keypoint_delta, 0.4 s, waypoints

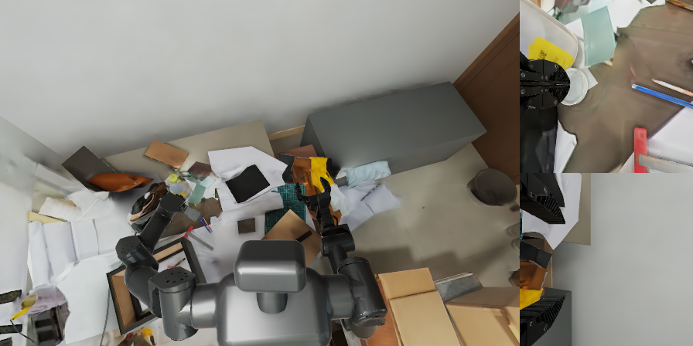R 220 1148 478, -21 24 95, 97 -3 22, 105. L -448 1348 418, -23 94 27, -52 11 -85, 0. Camera 1394, -1 91 41, 100 1 0

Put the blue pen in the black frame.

L501523499499501500499501500
